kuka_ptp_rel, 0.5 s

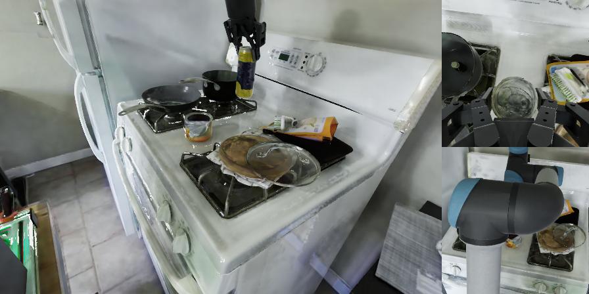R joints -177 -66 87 -132 -88 -4, 713 183 239, 37 5 -93, 14 -99 0, 54. Camera 256 -346 350, 49 68 -54, 83 -55 5

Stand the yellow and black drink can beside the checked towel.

PTP_REL {A1 0.04, A2 0.00, A3 -0.09, A4 0.17, A5 -0.08, A6 0.18}
GRIP(13.5)
